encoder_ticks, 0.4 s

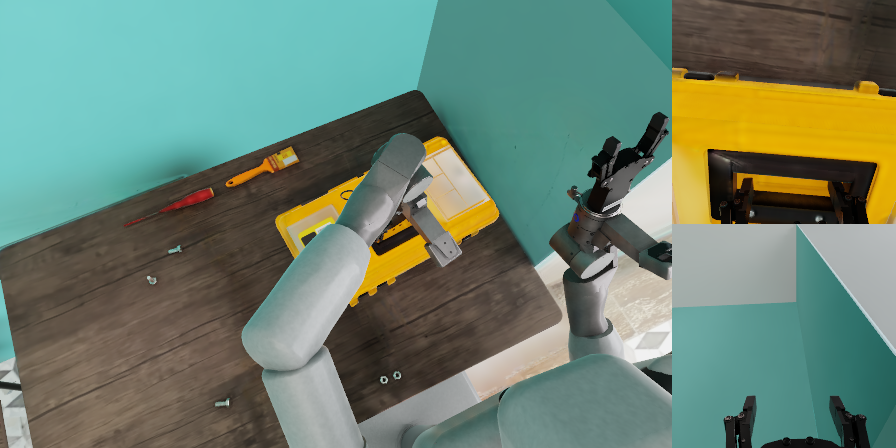R joints -3 12 10 -134 14 -33 0, 305 -286 591, 29 2 96, 5 -100 0, 70. L joints -115 -2 121 -65 -30 -25 -71, 447 -57 204, 1 -4 -100, -19 98 -4, 69. Camera 153 210 1118, 35 -16 -92, -42 -91 0
2010,2183,2164,522,2211,1675,2047,70,738,2028,3423,1309,1709,1769,1241,69

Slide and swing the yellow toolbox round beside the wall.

2010,2183,2164,522,2211,1675,2047,70,720,2036,3433,1270,1640,1982,1233,70
